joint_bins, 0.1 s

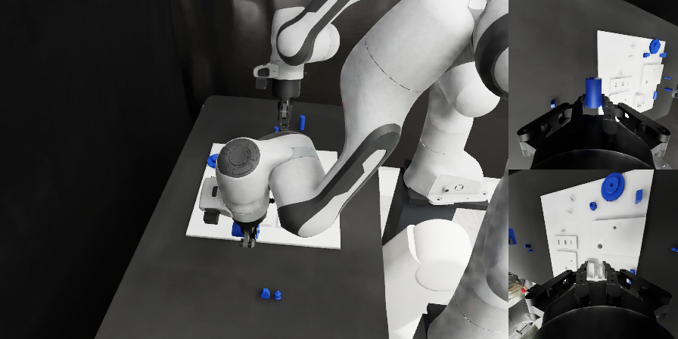R joints 5 -2 -13 -148 30 138 -80, 417 -251 129, -3 35 -94, 5 -94 -35, 31. L joints -18 5 5 -143 -43 145 -21, 452 104 121, -1 -39 -92, 0 -92 39, 31. Camera 345 798 880, 11 -76 -64, -99 -15 0

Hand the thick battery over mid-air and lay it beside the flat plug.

126 127 128 123 112 136 138 92 127 128 130 126 147 132 113 1
